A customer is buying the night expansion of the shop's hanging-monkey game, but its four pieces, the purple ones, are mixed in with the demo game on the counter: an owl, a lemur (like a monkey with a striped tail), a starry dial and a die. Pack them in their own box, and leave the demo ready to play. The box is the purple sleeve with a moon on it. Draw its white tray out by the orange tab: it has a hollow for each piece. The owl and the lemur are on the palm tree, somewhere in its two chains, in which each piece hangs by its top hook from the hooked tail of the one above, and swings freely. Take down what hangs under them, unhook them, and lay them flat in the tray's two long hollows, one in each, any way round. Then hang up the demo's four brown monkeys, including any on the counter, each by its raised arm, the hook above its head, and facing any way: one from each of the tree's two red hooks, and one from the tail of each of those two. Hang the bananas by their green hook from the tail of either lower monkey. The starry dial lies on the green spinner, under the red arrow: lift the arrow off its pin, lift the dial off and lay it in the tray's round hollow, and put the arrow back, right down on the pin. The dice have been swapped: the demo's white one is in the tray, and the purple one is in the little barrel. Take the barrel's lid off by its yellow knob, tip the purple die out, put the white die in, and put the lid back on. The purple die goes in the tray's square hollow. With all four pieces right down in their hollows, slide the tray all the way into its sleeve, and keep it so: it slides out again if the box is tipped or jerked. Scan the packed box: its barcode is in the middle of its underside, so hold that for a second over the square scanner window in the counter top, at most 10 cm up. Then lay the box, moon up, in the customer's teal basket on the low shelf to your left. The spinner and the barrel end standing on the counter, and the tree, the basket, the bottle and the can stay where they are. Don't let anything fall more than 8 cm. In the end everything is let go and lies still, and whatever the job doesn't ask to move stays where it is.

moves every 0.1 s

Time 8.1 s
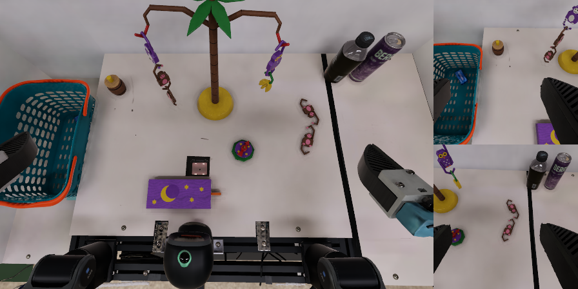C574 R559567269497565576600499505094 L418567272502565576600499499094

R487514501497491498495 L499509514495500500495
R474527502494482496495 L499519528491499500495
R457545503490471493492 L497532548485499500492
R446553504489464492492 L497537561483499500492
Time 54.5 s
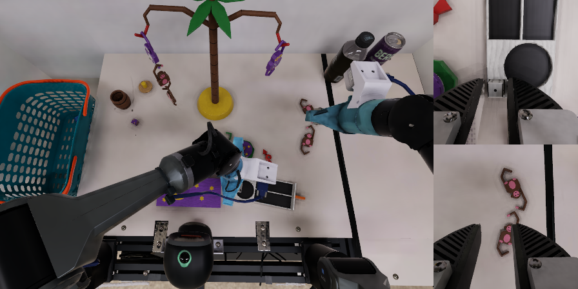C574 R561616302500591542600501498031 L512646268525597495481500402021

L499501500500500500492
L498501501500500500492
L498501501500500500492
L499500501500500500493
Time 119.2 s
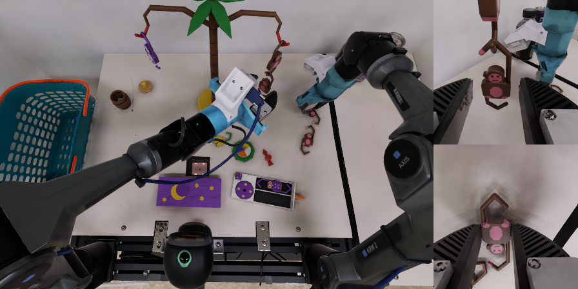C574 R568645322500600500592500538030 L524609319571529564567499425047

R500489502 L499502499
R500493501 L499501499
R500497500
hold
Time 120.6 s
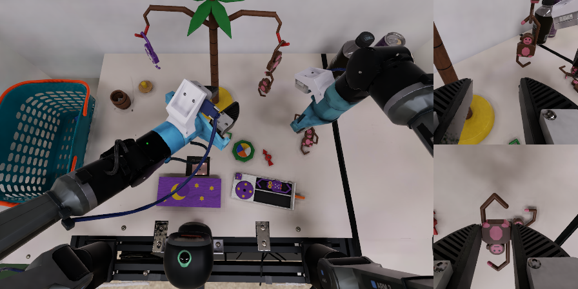C574 R554629299498600502586501551030 L497605308561539569575498434047

R452492454503489504500 L420495478489486508500
R445495463503488504500 L420496476490485507500
R439497470502487504500 L420497474491485507500
R434500482501488504500 L421499472492484507500
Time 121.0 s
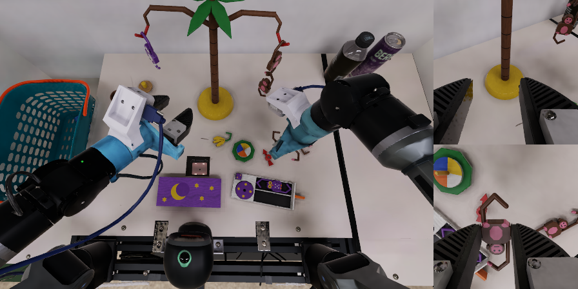C574 R536626287494600504577502564030 L471601301546548574585498448047

R432502490500488504500 L421500470492484506500
R430505501500489503500 L425500470493484506500
R429507508500490503500 L430500470493484506500
R430511513500491502500 L447502474494487505500
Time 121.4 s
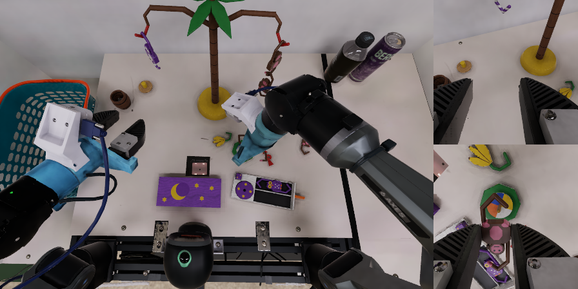C574 R514627287491600503567504575030 L447599292529554579594500465047

R431513514500491502500 L459503479495490504500
R430517516501491502500 L476504487497494503500
R431520517501491501500 L488504493498498502500
R429524518502491501500 L497503496
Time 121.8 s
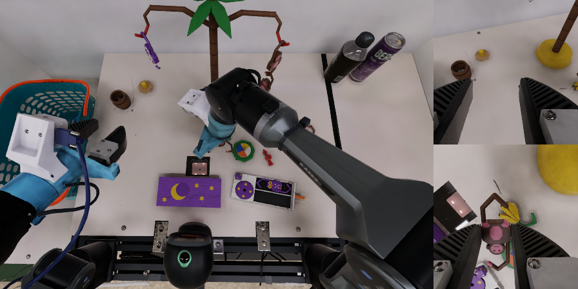C574 R491631293489599504558503582030 L439599289522556580596502472047

R429527518503490501500 L499503497
R441528515503492501500 L500502497
R454528511503494501500 L500502497
R474526506502496500500 L500502497
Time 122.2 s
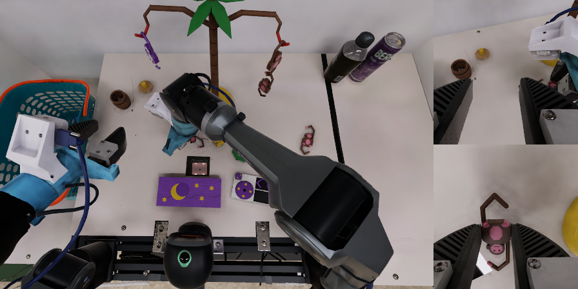C574 R473640297486599505550503587030 L439600288522557579596502472047

R488524504 L500501498
R494517504
R496510504
R498508502
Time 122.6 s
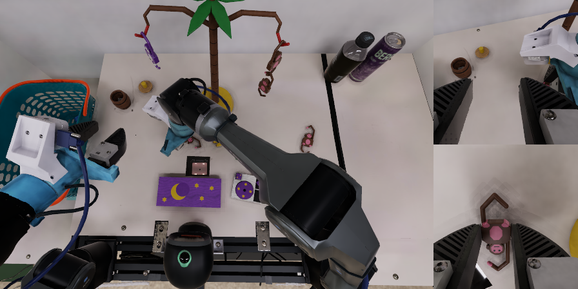C574 R471643297486599505549502587030 L439600288522558579596502472047

R499507501
R499507501
R499507501
R499506500
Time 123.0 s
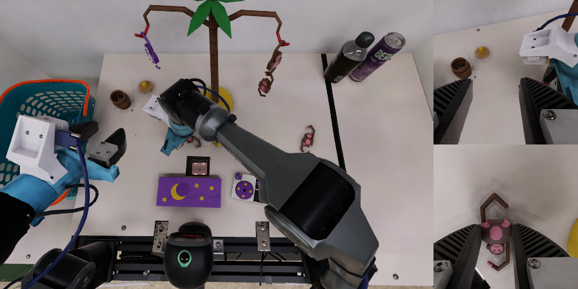C574 R471644298486599506549502587030 L439600288522558579596502472047

R500505499
R500503499
hold
hold
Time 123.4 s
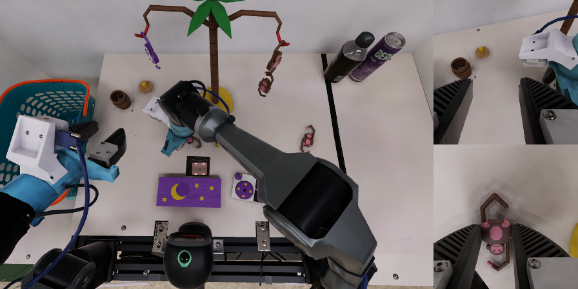C574 R471645298486599506549501587030 L439600288522558579596502472047

hold
R500500500500501500515
R500500500500500500515
R500500500500500500510
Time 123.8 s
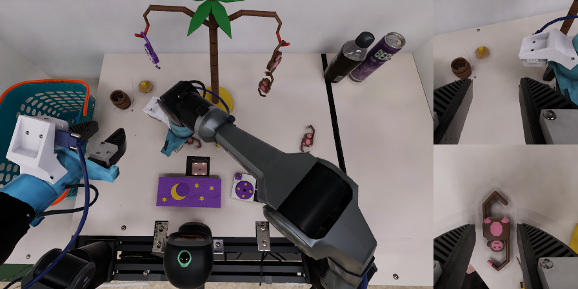C574 R471645298486599506549501587044 L439600288522558579596502472047

hold
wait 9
R501491500
R501482500
R507481498497513501500 L507498512506501499500
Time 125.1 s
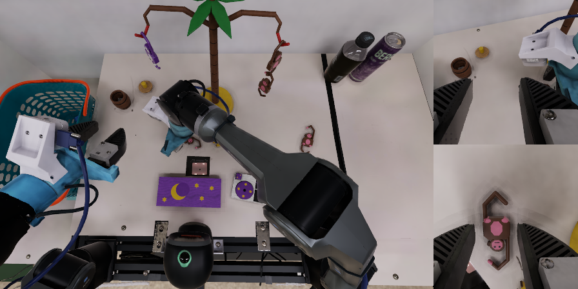C574 R471644298487599506550502586044 L439600288522557579596502472047

R513481497495526501500 L514496524512502498500
R519485496493537502500 L522492537519506496500
R523490495491543502500 L528491543522509495500
R525494495490545501500 L527488541522512493500
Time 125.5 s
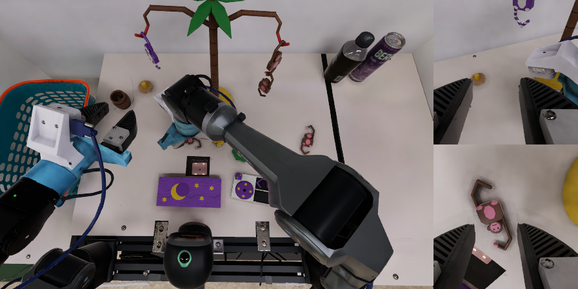C574 R476640297488599505578506562044 L444598300528540587594505467047

R517495496493531501500 L520491527515510494500
R516495495493531501500 L522489524513514493500
R516495494493534501506 L522488525513519491500
R518495493491542501506 L522485529514523489500
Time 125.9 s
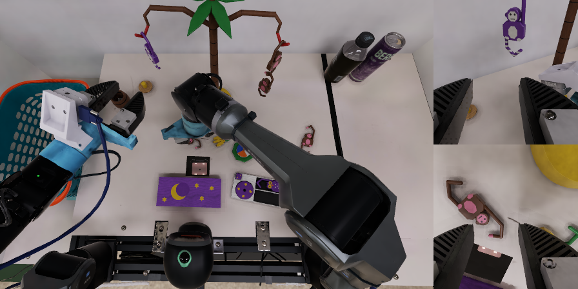C574 R481640296490599504595509528048 L449595310543524587589505455047

R519496494491546501505 L522480526513528487500
R519497494491546501500 L521477522511530487500
R518499494491546501500 L516481515508527489500
R517500495491546501500 L514486510506522491500
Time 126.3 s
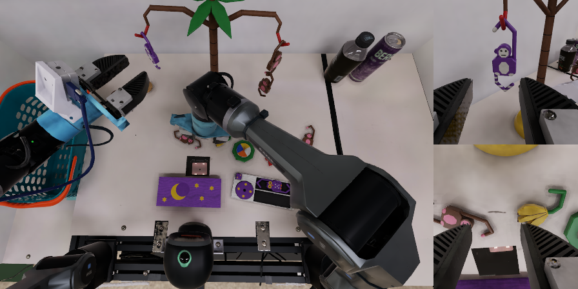C574 R487640295491600501597509478051 L454589318568507573573502432047

R517501497491546500500 L509494503503514494500
R517502498491546500500 L505498500500507497500
R517502499491545500500 L503500499499503498500
R518502500492543500500
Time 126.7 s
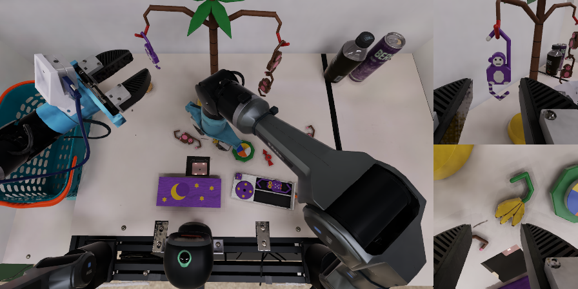C574 R492642295492600498575504434051 L456587319574504567567501426047

R515501501493535500500
R513500501494527500500
R508498500496516501500
R504498498498508501500
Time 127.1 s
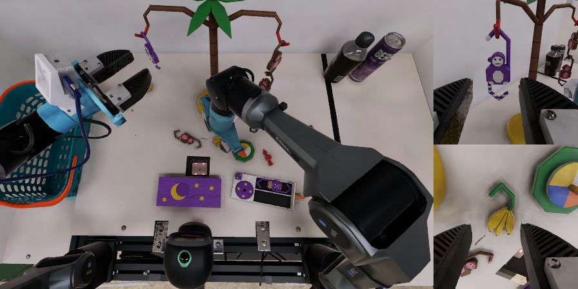C574 R496643296492600496554501416051 L456587319574504567567500426047

R502497497498504501500
R500496497
R500496498
R500496499
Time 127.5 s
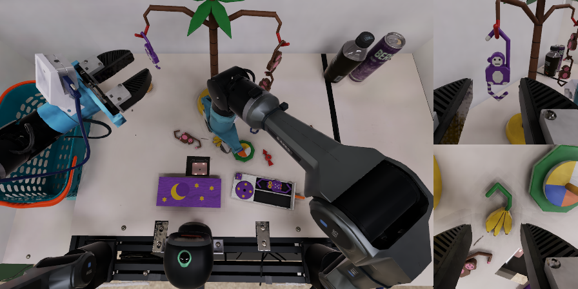C574 R496643296491600495553501415051 L456587319574504567567500425047

R500497499
R501498499
R501499499
R501499498
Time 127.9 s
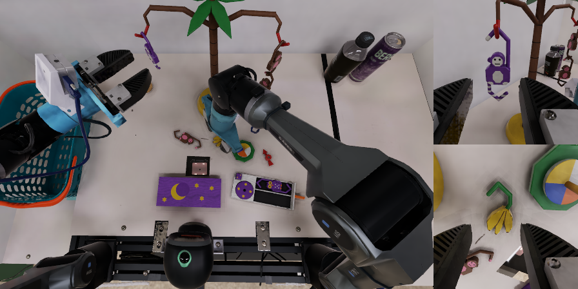C574 R496642296490599495552501414051 L456587319574504567567500426047

R501500498
hold
hold
hold
R501507499 L506500505
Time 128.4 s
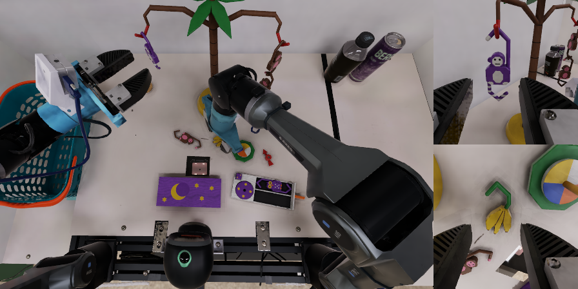C574 R496642296491599495552500414051 L456587319574504567567500426047

R501513499499501499500 L512500511
R500517500499501499495 L516500514500501500500
R499519502500501500495 L516501515
R498516503501500500492 L510503510
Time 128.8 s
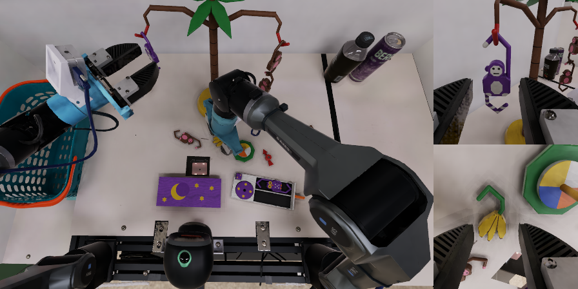C574 R497645294492599493551498414046 L461587322576503565565499424047

R498511503501500501492 L505503506
R498506503501500501492 L502503503
R498505503501500500492 L502502502
R498504503501500500492 L502502502
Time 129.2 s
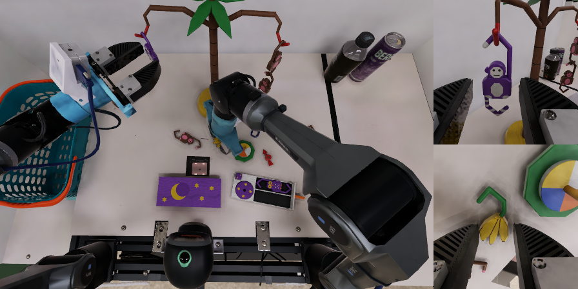C574 R497646294492599493551498414035 L461587323576503565566499424047

R499504503501500500492 L501502502
R499504503501500500492 L501502501
R499503503501499500492
R499503502501500500495
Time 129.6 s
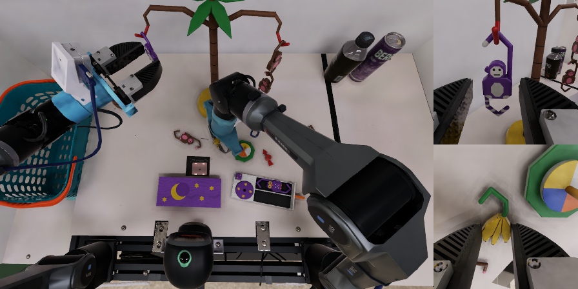C574 R497647295491599493551498414030 L461588324575504566566499425047

R499503502501500500495
R499502502500500500506 L500500500500500500495
R499502502 L500500500500500500495
R499502502 L500500500500500500492
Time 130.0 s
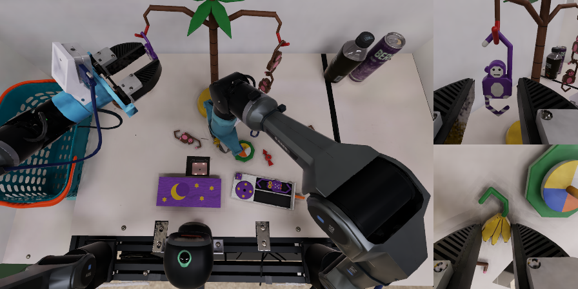C574 R496647295491599493551499414030 L461588324575504566566500425042

R499502501 L500500500500500500492
R499502501 L500500500500500500492
R499502501 L500500500500500500492
L500500500500500500492
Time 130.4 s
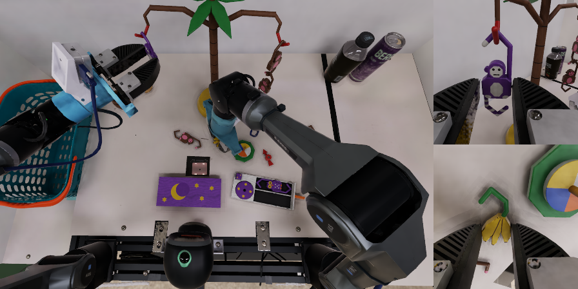C574 R496647295491599494551499414030 L461588324575504566566500425031

L500500500500500500492
L500500500500500500492
R501502499 L500500500500500500495
L500500500500500500495
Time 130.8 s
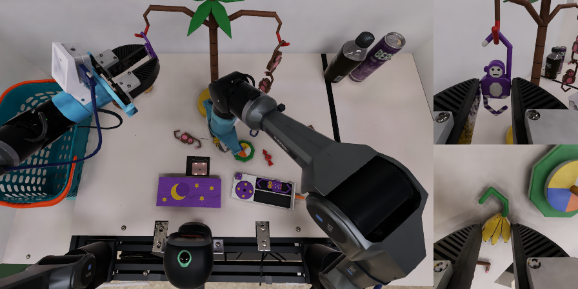C574 R496647295491599494551499414030 L461588324575504566566500425030

R500502499 L500500500500500500506
R500502499
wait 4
L500497500
L500493500
L500490500
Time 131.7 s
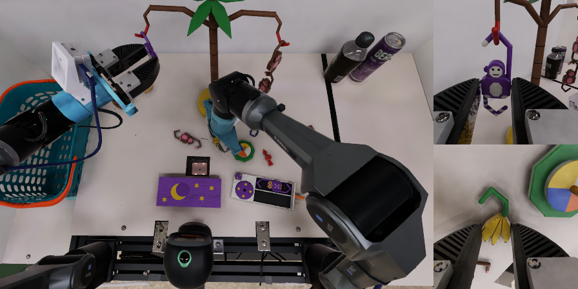C574 R496647295491599494551499414030 L461587324575504566566500425030

L500488500
L500490499
L501492498
L504492495
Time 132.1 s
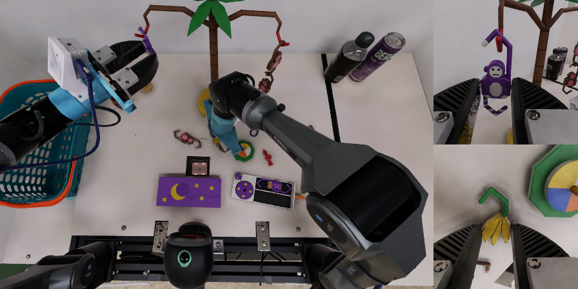C574 R496647295491599494551499414030 L461586324574504567567499426030

L506491492
L509491489
L510494488
L508498485
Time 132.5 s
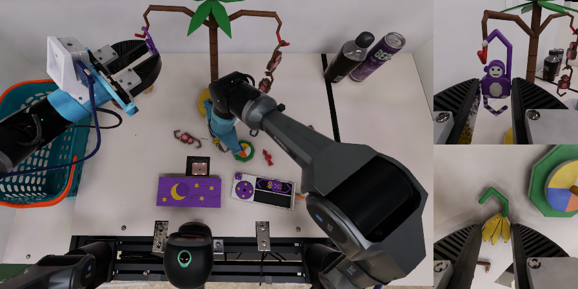C574 R496647295491599494551499414030 L464583321575504566566501425030

L505499484
L497500483
L491500482
L491500487
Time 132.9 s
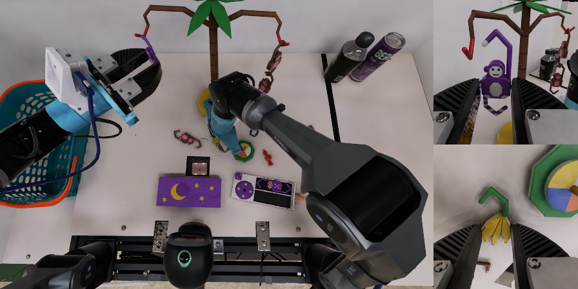C574 R496647295491599494551499414030 L464583317575504566566501425030

L494499492
L498498495
L499498496
L499498496
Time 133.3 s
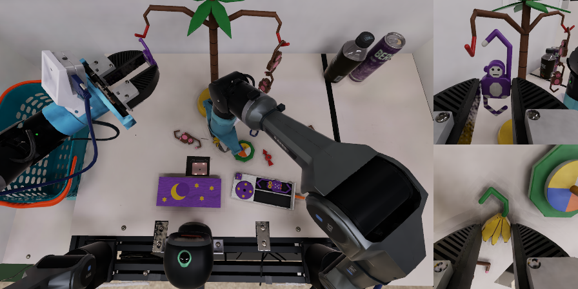C574 R496647295491599494551499414030 L463583316574505567567501425030

L499498496
L500499496
L500500497
hold
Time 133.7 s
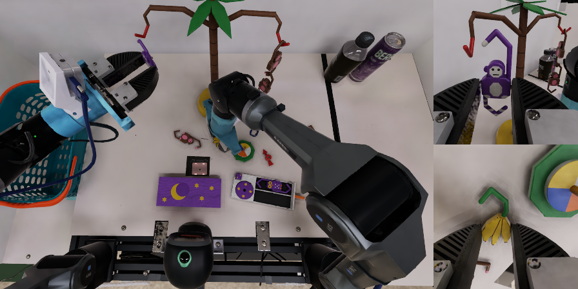C574 R496647295491599494551499414030 L463583315575504566566500425030

hold
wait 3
R502490498502498500500 L511513500496497505500
R504480497505497500500 L522527500493495509500
R512475495516489500500 L533545500488491516500
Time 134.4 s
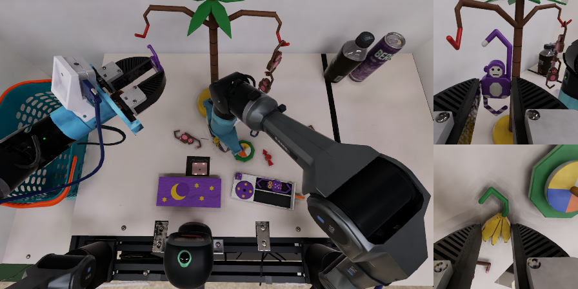C574 R497646295491600496552501414030 L468587314573510567567500426030

R520470494526482499500 L537558502484488521500
R529470501533476499500 L533559501482487524500
R533472510536473499500 L528557499481487524500
R539478519536471498500 L523551498481488522500
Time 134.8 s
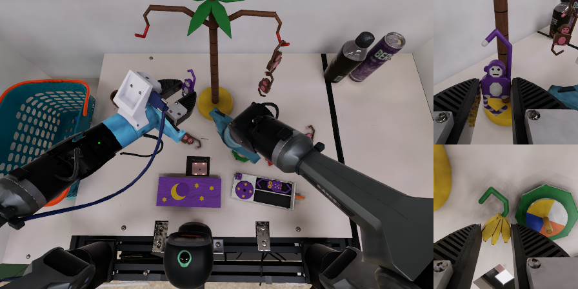C574 R505640295488596526570527434030 L479605313559540570575504434030

R542482525536470497500 L521547496481490521500
R544488532535470494500 L519544492480492521500
R543491535535469492500 L518542490479493520500
R541493535533469490500 L517540486477496520500
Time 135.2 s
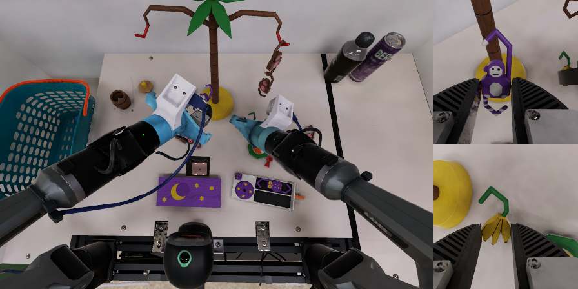C574 R519640306478581554587541473030 L486618311541565564580508441030

R539493534533468489500 L517539483476497519500
R533486534534468490500 L517539480474499519500
R529484531535468490500 L517539478473500519500
R522477523535469490500 L516539475471501519500
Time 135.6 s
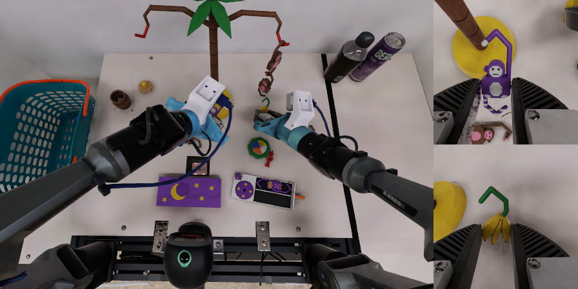C574 R530639317463562570592536517030 L491629307525586544581507442030

R516472516536469491500 L516540471468502518500
R508466508535471491500 L512538473472503515500
R503464503534472492500 L509535475476504512500
R499468499528478494500 L505529482485504508500
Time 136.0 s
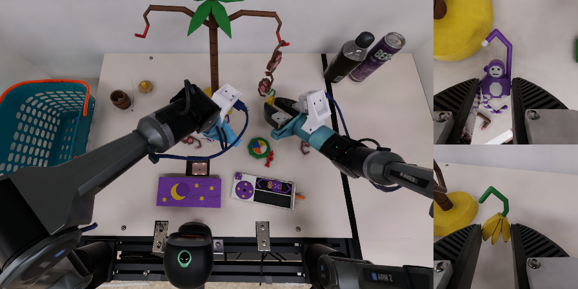C574 R533631320443539573582518554030 L495641301512598518580502440030

R498472498523483495500 L503524488491503504500
R499479500515490496500 L502514492496502502500
R501485502509495496500 L502507494498502501500
R502490503505498497500 L501504496
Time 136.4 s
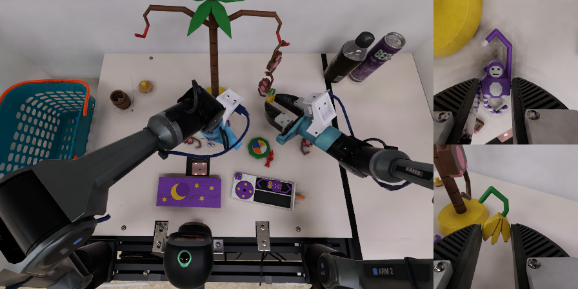C574 R532627319436530570575509565030 L495645299510599514580500439030

R502492503504500497500 L501504496
R503492503504500497500 L501504496
R503491503504500497500 L501504496
R502492503503500498500 L501503496
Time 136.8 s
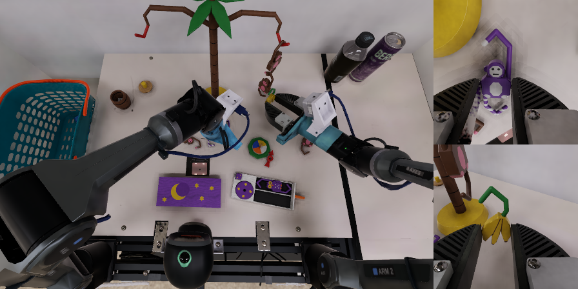C574 R532626319436529571575507566030 L495645299510599514579500439030

R502493502 L501503496
R501496501 L501502497
L500501498
hold
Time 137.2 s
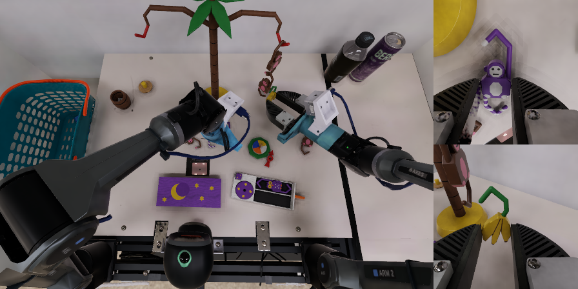C574 R533625320436528571575505566030 L495646298510599513578500438030

hold
hold
hold
hold
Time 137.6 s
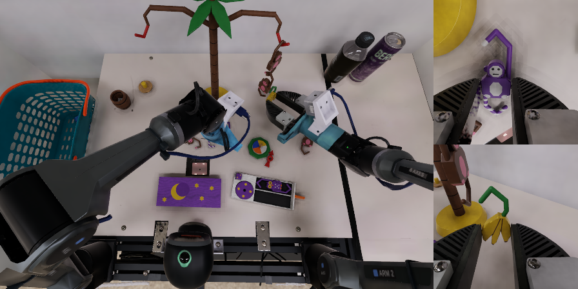C574 R533625320436529571575505566030 L495646298510599513578500438030

hold
hold
R496499503 L500500500499500501515
R493499507 L500500500499500501515
R490499506501501500500 L500500500500500500510
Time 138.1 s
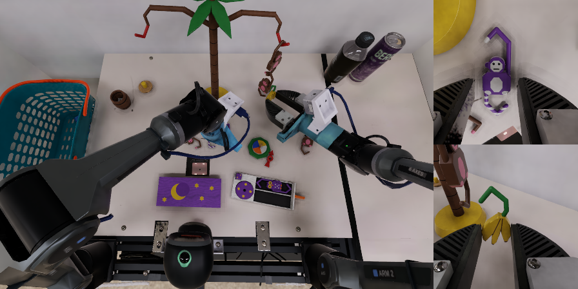C574 R532625321436529571575504566030 L495646298509599512578500438044

R488499504
R490501500 L501499501
R491502496 L501499501
R491503492 L501499501
